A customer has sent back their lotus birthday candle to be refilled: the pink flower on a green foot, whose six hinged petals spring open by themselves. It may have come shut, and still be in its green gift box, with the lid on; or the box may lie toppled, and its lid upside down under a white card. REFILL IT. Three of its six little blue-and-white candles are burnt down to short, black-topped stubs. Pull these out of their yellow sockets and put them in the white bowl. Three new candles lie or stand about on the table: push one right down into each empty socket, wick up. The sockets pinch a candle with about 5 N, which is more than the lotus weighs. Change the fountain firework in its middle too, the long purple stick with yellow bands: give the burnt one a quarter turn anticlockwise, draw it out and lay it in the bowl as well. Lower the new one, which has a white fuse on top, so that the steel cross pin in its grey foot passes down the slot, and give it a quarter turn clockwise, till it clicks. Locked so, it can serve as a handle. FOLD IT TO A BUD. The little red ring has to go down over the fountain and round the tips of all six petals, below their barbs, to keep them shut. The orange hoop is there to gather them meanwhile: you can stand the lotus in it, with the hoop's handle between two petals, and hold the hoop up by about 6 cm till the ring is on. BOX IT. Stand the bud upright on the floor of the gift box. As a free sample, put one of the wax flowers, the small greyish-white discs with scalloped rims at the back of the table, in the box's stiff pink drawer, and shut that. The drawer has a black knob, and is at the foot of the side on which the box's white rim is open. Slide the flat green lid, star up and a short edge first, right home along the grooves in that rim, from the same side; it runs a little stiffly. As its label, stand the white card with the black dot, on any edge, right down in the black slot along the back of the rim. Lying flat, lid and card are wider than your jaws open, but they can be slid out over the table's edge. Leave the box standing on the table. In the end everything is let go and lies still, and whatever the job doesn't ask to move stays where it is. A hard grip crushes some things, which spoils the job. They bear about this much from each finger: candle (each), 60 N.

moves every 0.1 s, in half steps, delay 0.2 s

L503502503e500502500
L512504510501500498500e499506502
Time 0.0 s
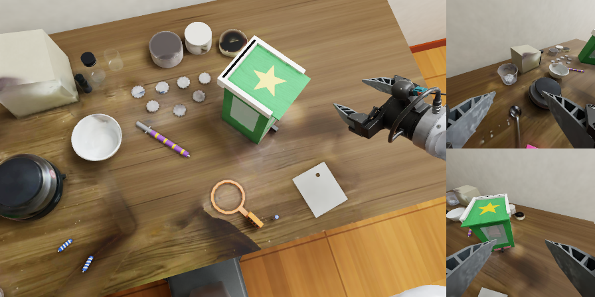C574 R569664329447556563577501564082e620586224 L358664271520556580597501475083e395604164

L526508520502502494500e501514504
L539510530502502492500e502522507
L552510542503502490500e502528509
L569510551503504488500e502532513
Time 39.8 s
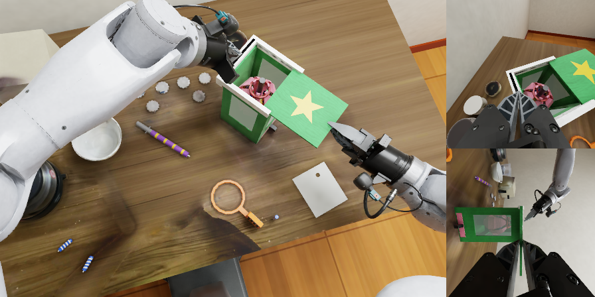C574 R559668313421500561500400500004e618594248 L515665349558573536552501414000e429606266

R510500493 L500512494e503494503
R510500493 L500512494e503494503
R507500496 L500512494
R505500497 L500512494
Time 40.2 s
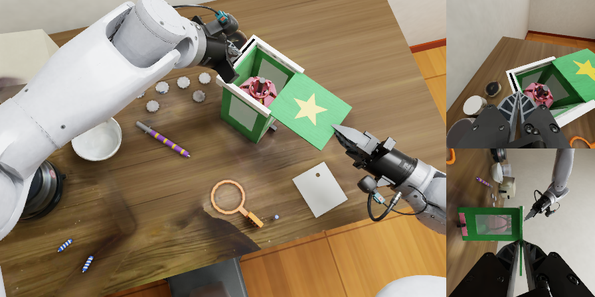C574 R561668312421500561500400500004e618593247 L515665349558573536552501414000e429606267

L500512494
L500512494
L500512494
L500512494
L500512494
L500512494
L500512494
L499482498
L499452502500500500500
L526454489495502509519
L547474474489504518519
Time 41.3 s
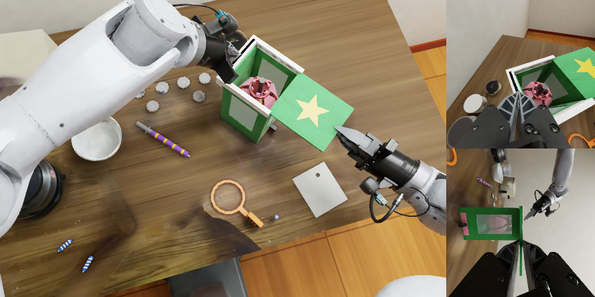C574 R562668312421500561500400500004e618593247 L514663349557574535552501414000e430604267

L559482469491508516513
L536488483495506509500
L527500487496504507515e528472510
L522508488495502509515e530472511
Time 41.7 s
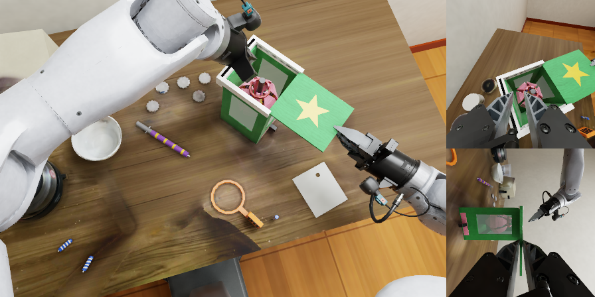C574 R562668312421500561500400500004e618593247 L520659344549582529550501413018e436599270

L522506490497504510508
L522506490496504505500
L519504491497502503500
L515502492497502503500
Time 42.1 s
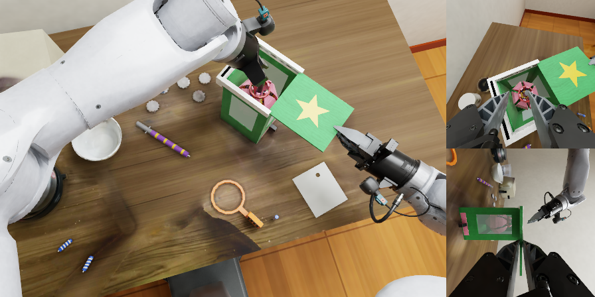C574 R562668312421500561500400500004e618593247 L524661342545586525548501413033e441595272

L514502494e520474504
L514502494499502502500e520470504
L509502498500502506500
L514500496499502504500
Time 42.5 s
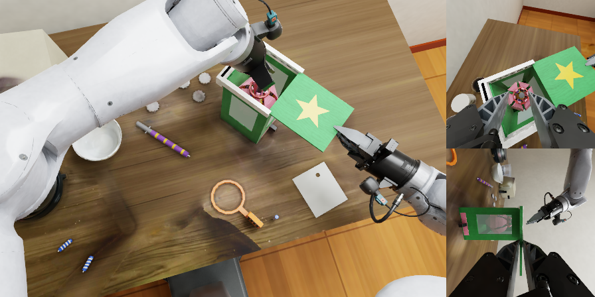C574 R562668312421500561500400500004e618593247 L526662340543587523548499412033e444593272

L512498495
L509496496
L507496498
L507496498
